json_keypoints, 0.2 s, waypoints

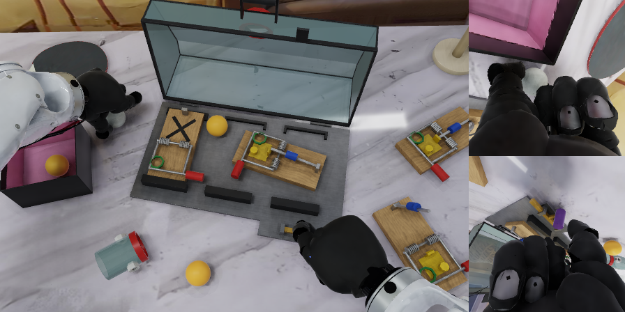R 340 -107 67, 18 18 -97, -96 -18 -21, 36, tips -60 -108 191, -49 -154 203, -50 -116 104, -25 -109 113, -14 -107 107. L 610 264 22, 0 0 -100, 94 -34 0, 36, tips -25 113 211, -11 149 211, -23 116 122, -2 109 119, 11 106 111. Camera 158 -5 698, 47 4 -88, 2 -100 -4
{"right": {"points": [318.7, -128.0, 183.6, 366.8, -101.7, 73.2, 313.0, -111.9, 61.6], "thumb": [-60.5, -108.2, 191.1], "index": [-48.5, -153.6, 203.1], "middle": [-49.7, -115.8, 103.6], "ring": [-25.4, -108.6, 112.7], "little": [-14.1, -106.5, 107.4]}, "left": {"points": [610.4, 263.7, 141.7, 636.2, 254.4, 21.6, 583.8, 273.5, 21.8], "thumb": [-24.8, 112.9, 210.9], "index": [-10.8, 149.5, 210.7], "middle": [-23.3, 116.2, 121.6], "ring": [-2.4, 109.4, 119.2], "little": [11.2, 106.1, 111.4]}}

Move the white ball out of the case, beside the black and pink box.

{"right": {"points": [318.8, -128.2, 183.7, 368.8, -101.4, 73.8, 311.1, -112.4, 61.3], "index": [-48.3, -153.2, 202.9]}, "left": {"points": [611.6, 262.9, 143.0, 633.8, 255.2, 23.0, 589.3, 271.5, 23.1], "index": [-10.9, 149.6, 210.7]}}
